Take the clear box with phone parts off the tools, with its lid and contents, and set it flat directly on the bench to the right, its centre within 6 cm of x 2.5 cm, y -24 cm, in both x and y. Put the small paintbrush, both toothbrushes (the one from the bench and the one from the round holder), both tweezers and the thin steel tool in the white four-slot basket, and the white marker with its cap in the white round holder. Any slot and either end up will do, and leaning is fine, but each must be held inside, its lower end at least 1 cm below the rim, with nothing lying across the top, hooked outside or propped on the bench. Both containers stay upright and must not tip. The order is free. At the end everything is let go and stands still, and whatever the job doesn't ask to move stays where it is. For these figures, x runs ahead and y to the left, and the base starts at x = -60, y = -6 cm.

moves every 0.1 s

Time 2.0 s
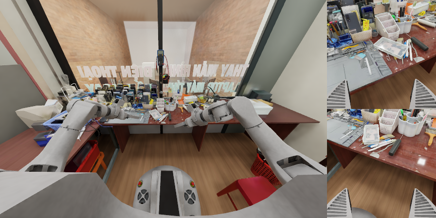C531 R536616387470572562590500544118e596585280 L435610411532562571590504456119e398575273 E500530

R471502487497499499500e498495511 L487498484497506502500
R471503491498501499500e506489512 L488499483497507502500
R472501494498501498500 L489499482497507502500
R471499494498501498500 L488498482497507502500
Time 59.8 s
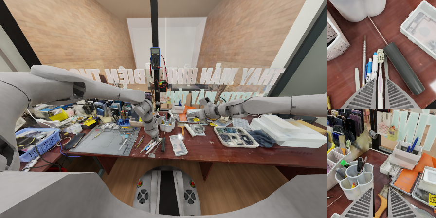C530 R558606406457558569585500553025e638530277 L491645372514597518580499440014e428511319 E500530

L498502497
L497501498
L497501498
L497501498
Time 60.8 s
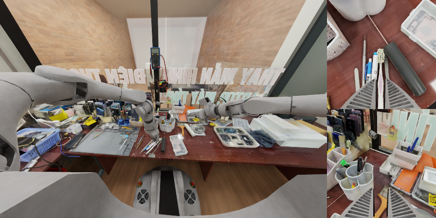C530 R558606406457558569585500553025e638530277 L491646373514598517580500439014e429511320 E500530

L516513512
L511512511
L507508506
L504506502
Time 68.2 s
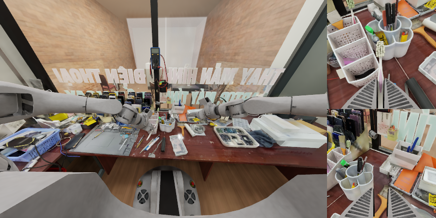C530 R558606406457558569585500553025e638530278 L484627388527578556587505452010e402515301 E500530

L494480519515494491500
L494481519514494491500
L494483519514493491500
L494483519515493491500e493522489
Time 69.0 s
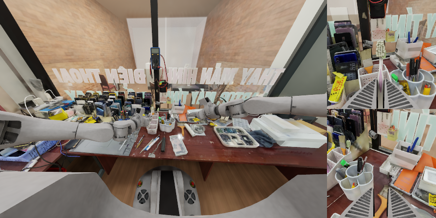C530 R558606406457558569585500553025e638530278 L478610406528538588595501469010e396530293 E500530

L497486519515495491500
L496485519515495491500
L497486519514495491500
L498486519514495491500
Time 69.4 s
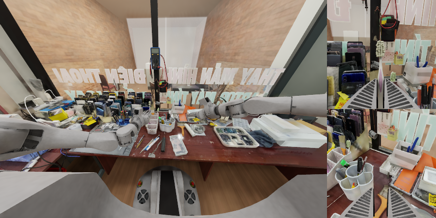C530 R557606406457558569585500553025e638530278 L474601416523511597597495478010e402541298 E500530

L501488523512496492500
L503491527510497493500
L507500527506498496500
L509512524
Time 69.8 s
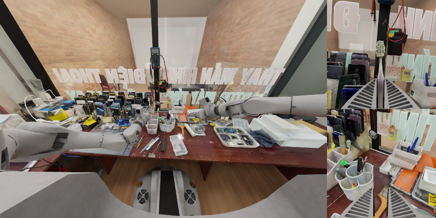C530 R557606406457558569585500553025e638530278 L473599428518498598598491482010e412550303 E500530

L509524512e519524503
L507532501e518529498
L506532493
L506523494
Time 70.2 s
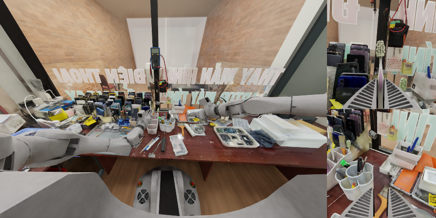C530 R557606406457558569585500553025e638530278 L474609430518499598598491482010e418558304 E500530

L505520495
L506522494
L505516496
L505512496
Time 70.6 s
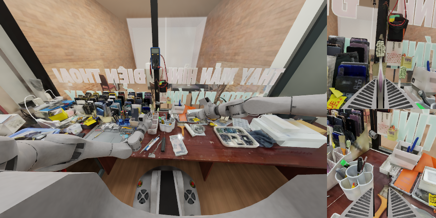C530 R557606406457558569585500553025e638530278 L475616429518498598598491482010e421562304 E500530

L504511497
L504510497
L503507497
L503506497
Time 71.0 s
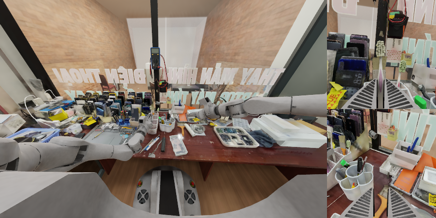C530 R557606406457558569585500553025e638530278 L475620428518498598598491482010e424565303 E500530

L503506498
L503504498
L503504498
L503504498
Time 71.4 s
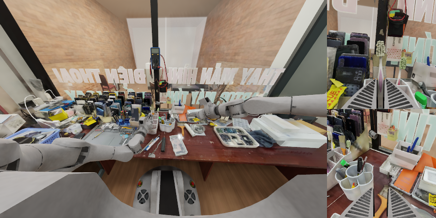C530 R557606406457558569585500553025e638530278 L475622428518498598598491482010e425566303 E500530

L504503497
L503501498
L503500498
L503499498
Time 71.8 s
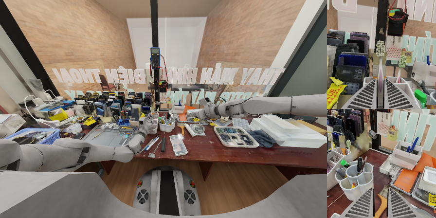C530 R557606406457558569585500553025e638530278 L475623428518498598598491482010e426567303 E500530

L503499498
L503499498
L502500499
L502500499
hold
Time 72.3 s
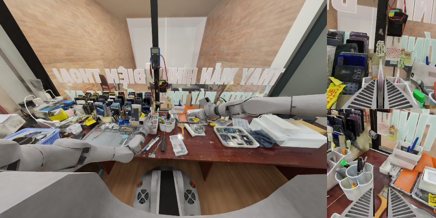C530 R557606406457558569585500553025e638530278 L476622428518498598598490481010e426567303 E500530

hold
hold
L500500500501500500514
L500500500501500500509
hold
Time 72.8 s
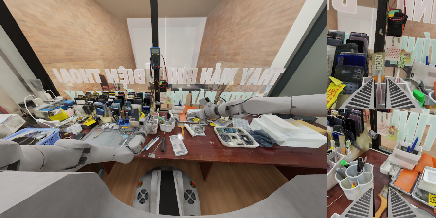C530 R557606406457558569585500553025e638530278 L476623427518497598598490481020e426567303 E500530

hold
hold
hold
L499499493498501501500
L498497486497502502500
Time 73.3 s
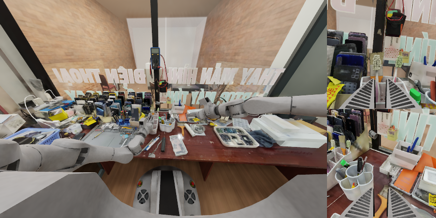C530 R557606406457558569585500553025e638530278 L477622426520498598598490480019e425567303 E500530

L492495478494502504500
L490494470491502505500
L490493476493501504500
L492497479491502505500
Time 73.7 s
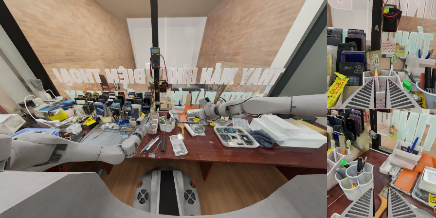C530 R557606406457558569585500553025e638530278 L476621414523511597597493477019e410555298 E500530

L496503474487504507500
L497505479485504508500
L500508484485504509500e479470488
L504509485485505509500e484473491
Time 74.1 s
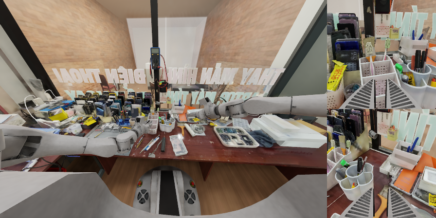C530 R558606406457558569585500553025e638530278 L477624406527534590596498472019e400542294 E500530

L504514482484505508500
L504511484485506508500
L505510485485506509500
L505509485485505509500
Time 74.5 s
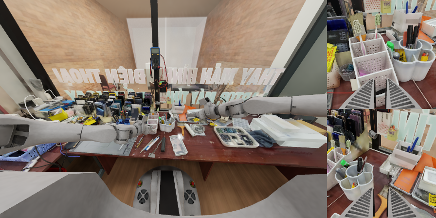C530 R558606406457558569585500553025e638530278 L479630398528557577594501465019e398533294 E500530

L507507485485506508500
L507508485485506508500
L507509486486506509500
L507509485486506509500
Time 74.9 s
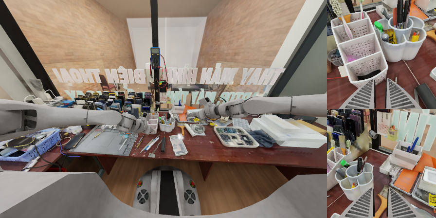C530 R558606406457558569585500553025e638530278 L482635391527575560590502457019e401526300 E500530

L506509485485506509500
L506509486485506509500
L507509486485506508500
L507509486486506508500
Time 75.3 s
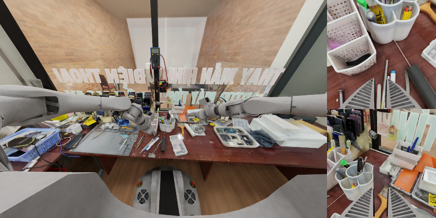C530 R557606406457558569585500553025e638530278 L484640385522588542587502451019e409521308 E500530

L506508488488505507500
L505506490491504505500e522499515
L504505491492503505500
L503508488492503504500
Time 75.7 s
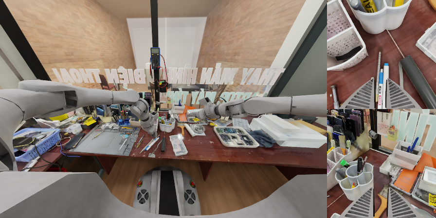C530 R557606406457558569585500553025e638530278 L487643381516595526584501446019e419519315 E500530

L502506491494503504500
L501504492494502503500
L502503493495502502500
L501502496497501502500
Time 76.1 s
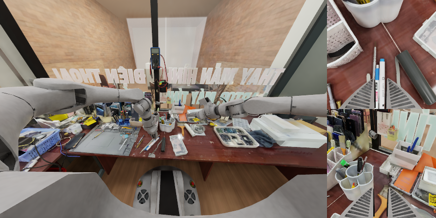C530 R557606406457558569585500553025e638530278 L488644379514597520582500443019e425518319 E500530

L500502495496501502500
L500503494495502503500
L501502495496502502500
L501501497
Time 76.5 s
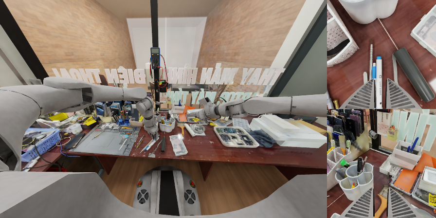C530 R557606406457558569585500553025e638530278 L488645378512598515581499442019e429518320 E500530

L498500498
L497500498
L497500498
L497500499
L498500499
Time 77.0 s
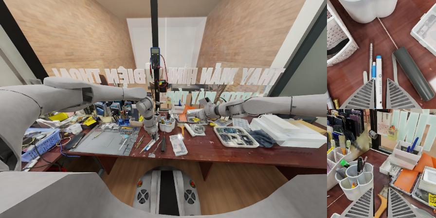C530 R557606406457558569585500553025e638530278 L488645377512598514581499442019e430517321 E500530

hold
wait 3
Le506487502
Le514475503
L508492508e519468503
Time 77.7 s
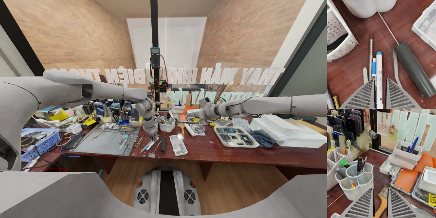C530 R557606406457558569585500553025e638530278 L487647376511599513581499442019e433513321 E500530

L504495506e523468503
L504494506e527466501
L504492508e531465500
L499494508e526471499
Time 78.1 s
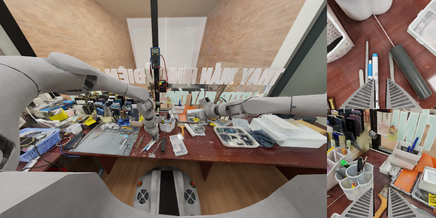C530 R557606406457558569585500553025e638530277 L489646376512598513581498441019e440504322 E500530

L494496508
L491500503
L493501501
L496501501
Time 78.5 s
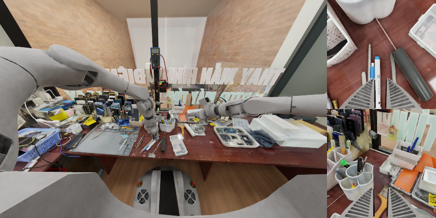C530 R557606406457558569585500553025e638530277 L489645377512598514581499441019e443501322 E500530

L495502500
L496501501
L497501500
L498501500
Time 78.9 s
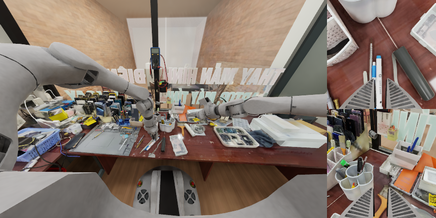C530 R557606406457558569585500553025e638530277 L488645377512598514581499442019e444500322 E500530

hold
hold
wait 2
L500507500
L501513500
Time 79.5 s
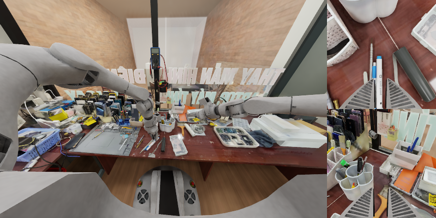C530 R557606406457558569585500553025e638530277 L488646378512598514581499442019e445501322 E500530

L500515499
L500512500
L500509500
L500507500
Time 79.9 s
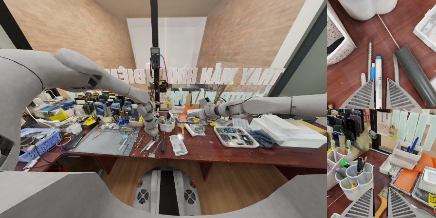C530 R557606406457558569585500553025e638530277 L488650378512598514581499442019e446504323 E500530

L501505499
L502503498
L502502497
L502503497
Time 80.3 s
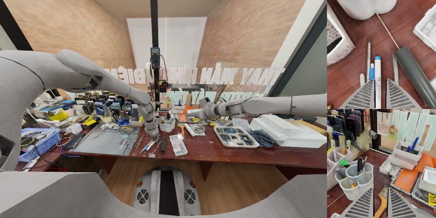C530 R557606406457558569585500553025e638530277 L489651378511598514581499442019e446504323 E500530

L502504497
L502504497
L502505497
L501506498
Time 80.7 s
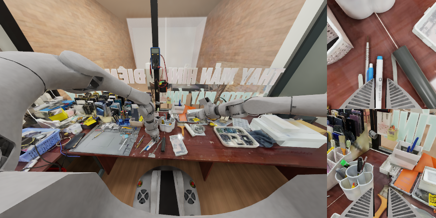C530 R557606406457558569585500553025e638530278 L489652377511598514581499442019e447505323 E500530

L500505499
L500504499
L500503500
L500503500
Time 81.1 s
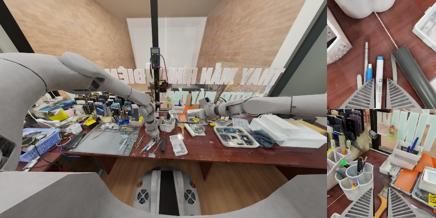C530 R557606406457558569585500553025e638530278 L490653377512598514581499442019e447506324 E500530

L499502500
L499502499
L499502499501500500495
L499502499501500500495
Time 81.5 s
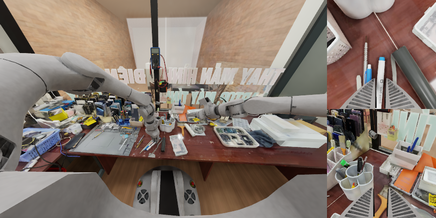C530 R557606406457558569585500553025e638530277 L490653378512598515581499442016e447506324 E500530

L498501499500500500493
L499501500500500501494
L499501500500500501495
L499501499500500500495
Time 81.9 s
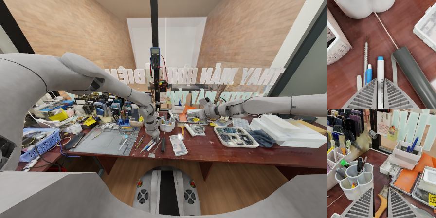C530 R557606406457558569585500553025e638530278 L490653378512598515581499442010e447506324 E500530

L499501499500500500495
L499498498500500500506
L500496498
L500487498
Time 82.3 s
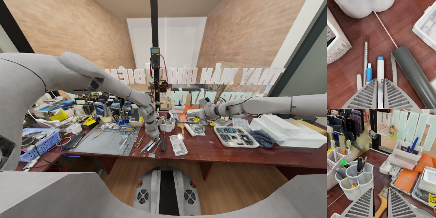C530 R557606406457558569585500553025e638530277 L490652377511598515581499442011e446505323 E500530

L501478498
L502478499
L501482500
L500490500
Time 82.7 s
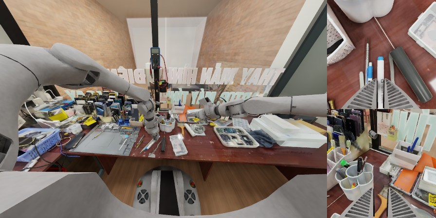C530 R557606406457558569585500553025e638530278 L490646377511598515581499442011e445500322 E500530

L501495500
L501498499
L501498499
L501498499
L501498499
L501498500
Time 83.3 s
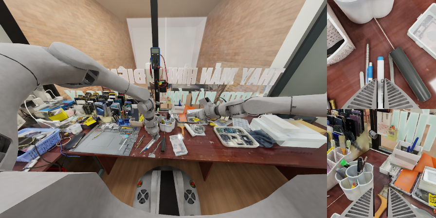C530 R557606406457558569585500553025e638530278 L490645377511598515581499442011e444500322 E500530

hold
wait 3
L503495503502499499500
L505491506504499497500
L511481514509499493500
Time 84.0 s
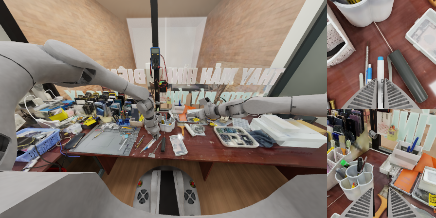C530 R557606406457558569585500553025e638530278 L491642378514597519582499442011e441498321 E500530

L514472520514498491500
L517467522516497490500
L517465522516497489500
L517465522516498489500
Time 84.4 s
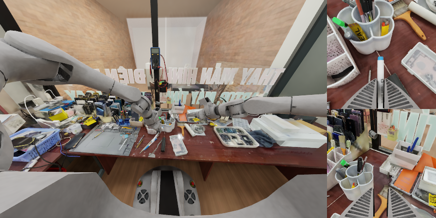C530 R557606406457558569585500553025e638530278 L498630386526588540583501445011e429495316 E500530

L517465522516497489500
L516466521516497489500
L516467520516497489500
L516471518515497489500
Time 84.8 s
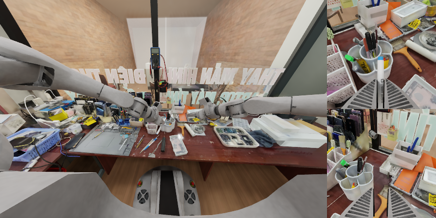C530 R557606406457558569585500553025e638530278 L504617394535574558585501447011e420497312 E500530

L517475517515497489500
L516483517515497489500
L516491516514498489500
L516497516514498489500
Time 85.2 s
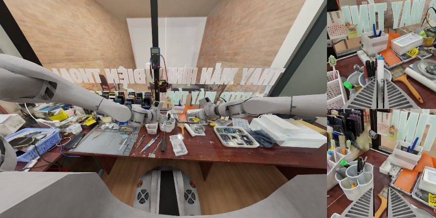C530 R557606406457558569585500553025e638530278 L511606403543549576587500450011e418508313 E500530

L515499517514497490500
L517501515514497489500
L518500515514498489500
L517503514514498489500
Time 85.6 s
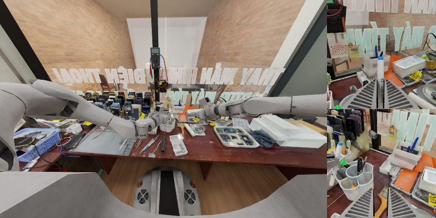C530 R557606406457558569585500553025e638530278 L517603411546524586588498453011e425525318 E500530

L518501515514498489500
L518503516513498490500
L518502518512498491500
L517505523508499494500
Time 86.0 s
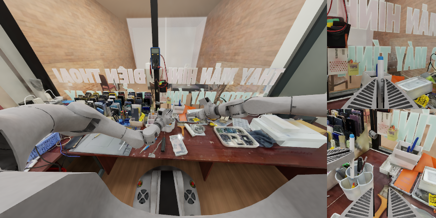C530 R557606406457558569585500553025e638530278 L522602420544503590590496456011e435542320 E500530

L518508526505501497500
L511519518
L507531506
L504534498
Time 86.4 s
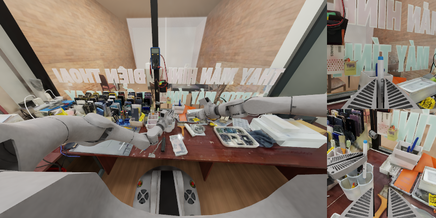C530 R557606406457558569585500553025e638530278 L526610428544498590590496456011e446554318 E500530

L503530494
L502524494
L503517495
L503513496
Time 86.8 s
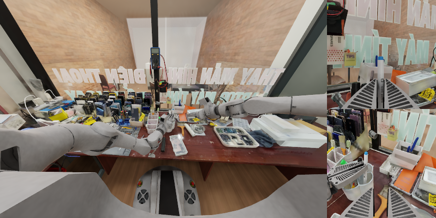C530 R557606406457558569585500553025e638530278 L526619427544498590590496456011e451561315 E500530

L502512496
L502510496
L502508496
L502506497
